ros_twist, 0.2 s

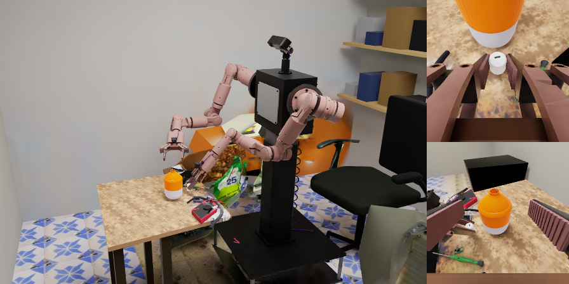R 518 -56 168, 32 87 -38, 94 -35 -1, 81. L 456 16 49, 64 -3 -76, -6 -100 -1, 23. Camera 942 1673 906, -32 -88 -34, -94 35 0

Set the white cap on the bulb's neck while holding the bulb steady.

right_twist: {linear: {x: 0.000, y: 0.000, z: 0.000}, angular: {x: 0.00, y: 0.00, z: 0.00}}
right_gripper: {position: 0.081}
left_twist: {linear: {x: -0.028, y: 0.003, z: 0.162}, angular: {x: 0.00, y: 0.00, z: 0.00}}
left_gripper: {position: 0.017}
